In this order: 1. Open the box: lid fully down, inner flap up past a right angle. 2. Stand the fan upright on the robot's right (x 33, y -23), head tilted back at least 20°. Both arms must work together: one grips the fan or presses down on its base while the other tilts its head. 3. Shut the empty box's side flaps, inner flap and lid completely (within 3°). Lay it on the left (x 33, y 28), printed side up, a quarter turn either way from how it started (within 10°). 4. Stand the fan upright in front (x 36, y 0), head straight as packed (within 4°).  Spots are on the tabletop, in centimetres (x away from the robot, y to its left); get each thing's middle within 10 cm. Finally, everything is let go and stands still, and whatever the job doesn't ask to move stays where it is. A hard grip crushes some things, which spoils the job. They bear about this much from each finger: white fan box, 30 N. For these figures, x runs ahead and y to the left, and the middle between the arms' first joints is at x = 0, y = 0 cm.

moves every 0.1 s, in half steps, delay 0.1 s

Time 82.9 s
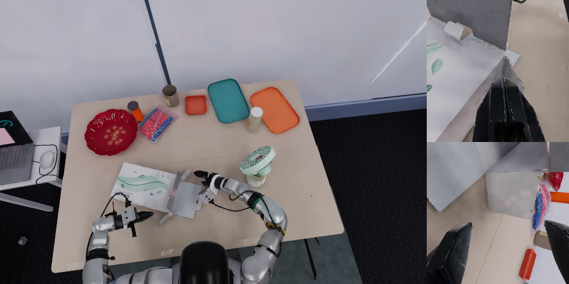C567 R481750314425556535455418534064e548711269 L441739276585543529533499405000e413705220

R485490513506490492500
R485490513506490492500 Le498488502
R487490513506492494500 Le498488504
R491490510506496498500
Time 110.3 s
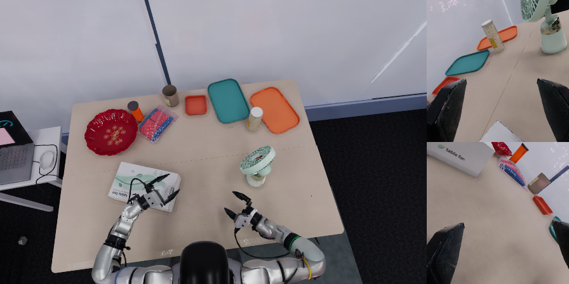C567 R516743289423515562543439567078e574708236 L463720301578512561551544426064e415712229

R589518513470524526500 L506482496508504498500
R591518515470524530500 L506480498508504498500
R591518521472526532500 L506480498508504498500
R591520523474526533500 L504480498506502498500
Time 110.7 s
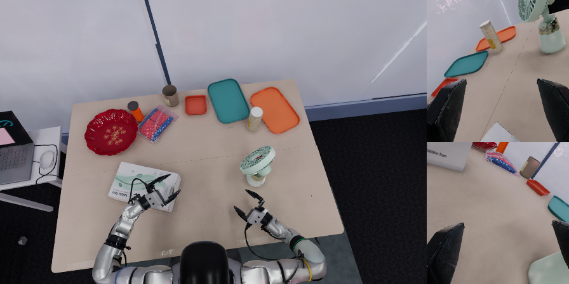C567 R527744292427511568558457569078e574709235 L464719301579512560550545426064e415712230

R593520525476528531500 L502484498506502498500
R597522526476528531500 L502486500e502506500
R571516516483520519500 L500492500
R567516514483520515500
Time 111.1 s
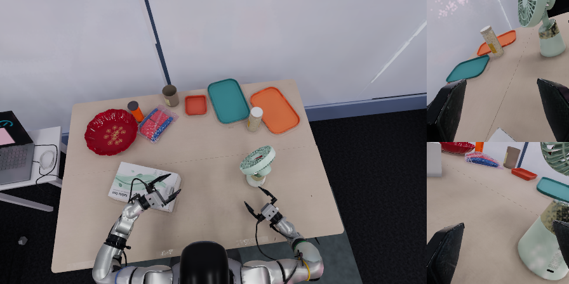C567 R539746297434506575573477565078e574713235 L464717301580509560550546427064e415712230

R564516510483518515500
R565518512483518517500
R550516507487514509500
R546514507490512505500
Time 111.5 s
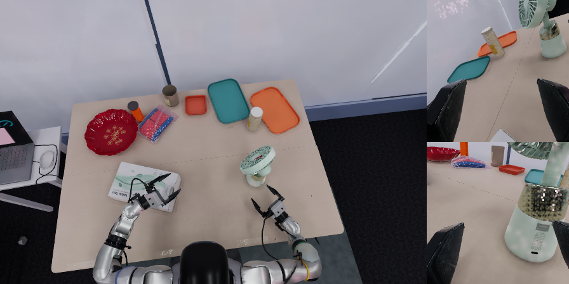C567 R545747299439504579579490561078e573715234 L464717301580509560550546427064e415712230

R542514504490512505500
R544514505490512507500
R540512502490512505500
R538512502490510503500
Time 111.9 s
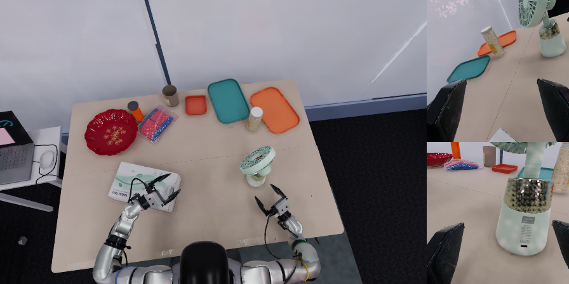C567 R549748300442503581581496558078e573716234 L464717301580509560550547427064e415712230

R536510502490510503500
R538510502490510503500
R534510500492508504500
R528512498492508500500
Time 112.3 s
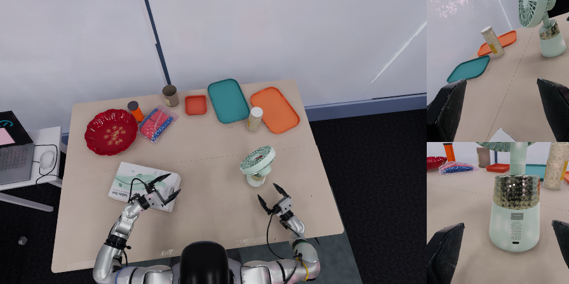C567 R552749302444503583583502556078e573717234 L464717301580509560550546427064e415712230

R524510495494506498500
R520508493494504496500
R520508495496504496500
R518508495496504496500
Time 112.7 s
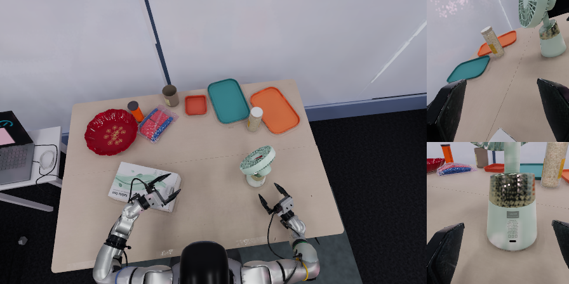C567 R552749302444503583583503556078e572717234 L464717301580509560550546427064e415713230

R520508495496504496500
R514506495
R508504496
R504502498
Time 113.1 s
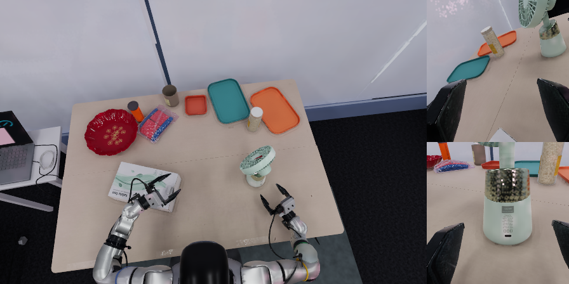C567 R554750301446505584584502554078e573717234 L464717301580509560550546427064e415713230

hold
hold
R491502519
R480502541
R465504558
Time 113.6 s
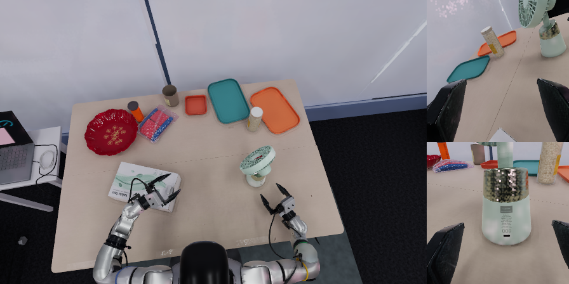C567 R553749306446504584584502554078e572718236 L464717301580509560550546427064e415713230

R461510556
R467510542
R474510535
R474506531
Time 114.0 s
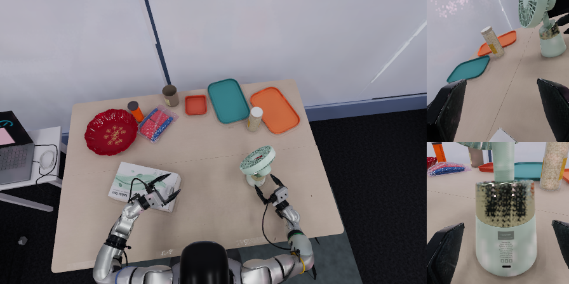C567 R548750313446505584584503554078e569720241 L464717301580509560550546427064e415713230

R474504529
R483502519
R485502515
R483500515
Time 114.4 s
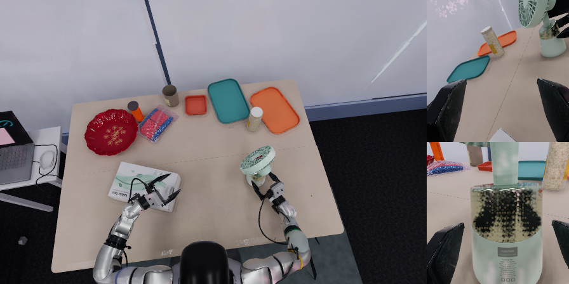C567 R546751316446506584584503554078e568721243 L464717301580509560550546427064e415713230

R481498517
R483498517
R483498517
R481498517
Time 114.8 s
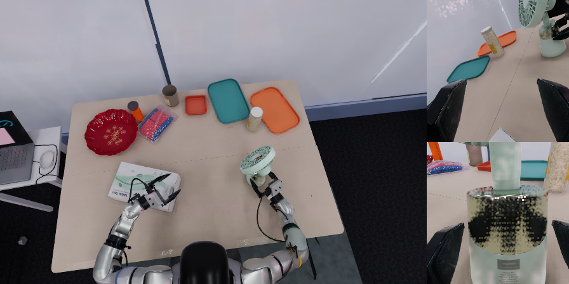C567 R544751319446506584584503554078e567722245 L464717301580509560550546427064e415713230

R485498513
R488498507500498498460
R490496505502498498460
R490494503502498498460
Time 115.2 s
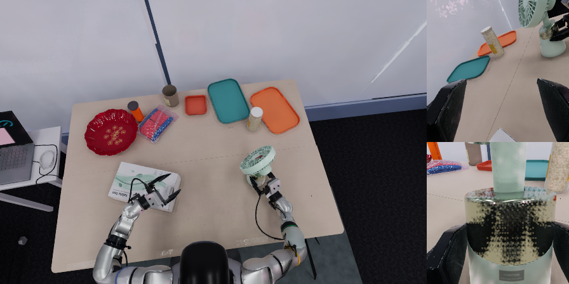C567 R544752320447507584585503553068e566723246 L464717301580509560550546427064e415713230

R492494504502498498460
R492494504502498500460
R494496504
R494496502
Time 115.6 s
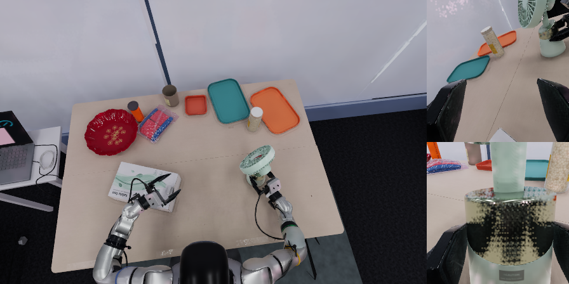C567 R543752320447507584585502553068e566722246 L464717301580509560550546427064e415713230

R496496502
R498496502
R498496500
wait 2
R474482498 L502500502
R450464497500504500490
R440460494
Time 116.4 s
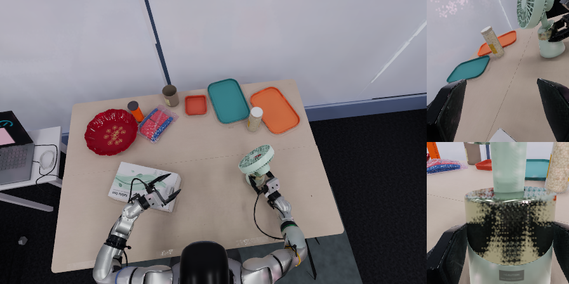C567 R540751320448509585585502552068e567721246 L464717301579509560550546427064e415713230

R428466496504502502490 L504500502
R422482495 L504500504
R420488495504504502490 L504500504
R416488493
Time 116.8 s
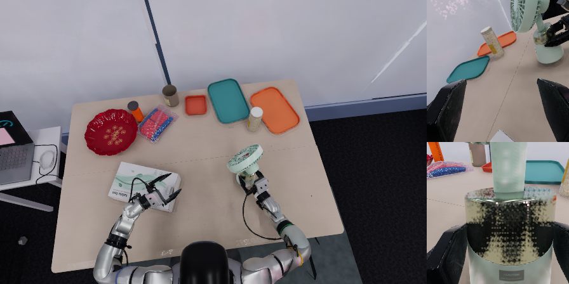C567 R528748319449510586586503551068e567719247 L465717301580509560549546427064e415713230

R414488495504504502490 L502500502
R418486495 L502500504
R416486493504502500490 L504500504
R414486493506504500490 L504500502
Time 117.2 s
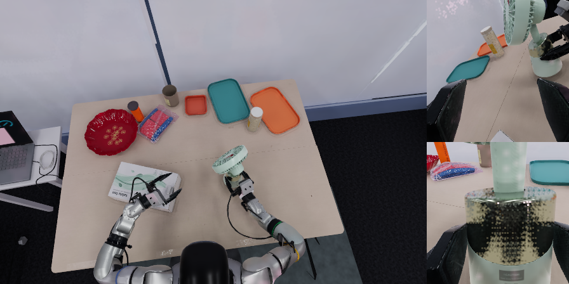C567 R513748319453510588588502547068e562723251 L465717302580509560550546427064e415713231

R416486493506504502490
R414486493 L502500502
R422484493504502502490 L504500502
R428486494 L504498502
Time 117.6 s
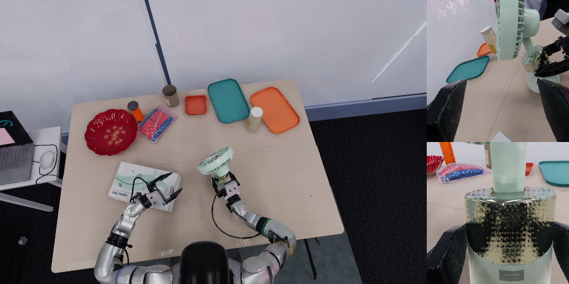C567 R500748318455510589589502545068e557727254 L466717302580509560550546427064e416713231

R444484493504502502490e467522510
R456492495e470522504 L502500502
R466496500506502502490 L502500502
R472498500508500502490 L502500502
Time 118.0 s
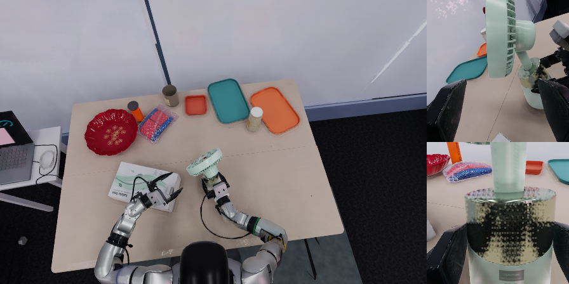C567 R492749317456510589590502544068e551730255 L466717302580509560550546427064e416713231

R476498499506500502490
R482500499
R486500497504498504490
R488502497504498504490
